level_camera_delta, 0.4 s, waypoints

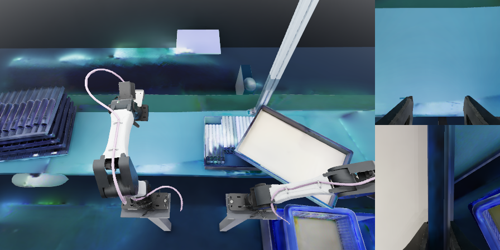R 689 988 290, -11 83 55, 78 42 -47, 13. L -224 787 526, 1 88 48, 100 -1 -2, 41. Camera 1155, -2 86 51, 100 2 0

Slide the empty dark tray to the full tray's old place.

R423489532502485519487 L500500500500500500501
